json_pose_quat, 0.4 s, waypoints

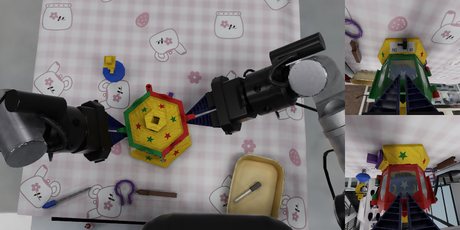R 340 -17 113, -17 75 -64, -97 -22 0, 11. L 307 128 110, 11 -49 -86, 97 23 0, 11. Camera 162 15 968, 21 1 -98, 3 -100 0
{"right": {"position": [0.340, -0.017, 0.113], "rotation": [0.263, -0.708, 0.565, 0.332], "gripper": 0.011}, "left": {"position": [0.307, 0.128, 0.110], "rotation": [0.206, 0.599, 0.756, -0.164], "gripper": 0.011}}

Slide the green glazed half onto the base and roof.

{"right": {"gripper": 0.000}, "left": {"position": [0.307, 0.126, 0.109], "rotation": [0.207, 0.599, 0.755, -0.168], "gripper": 0.022}}
